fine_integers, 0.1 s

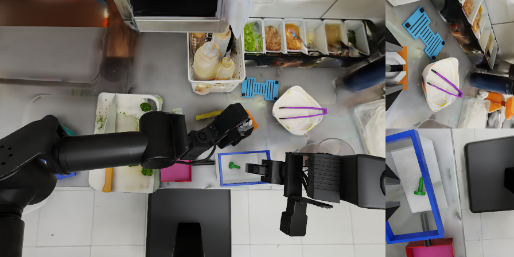R 254 -192 139, 3 33 -94, 11 94 33, 23. L 394 -172 129, 37 -76 -53, -85 -51 13, 44. Camera 293 -6 707, 14 -1 -99, 0 -100 1
25388,-19195,13905,1709,30840,5220,2253,39429,-17206,12861,20758,-10798,10399,4390

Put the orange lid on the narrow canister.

25392,-19177,13911,1724,30845,5214,2148,39360,-17495,12607,21010,-11219,10318,4314
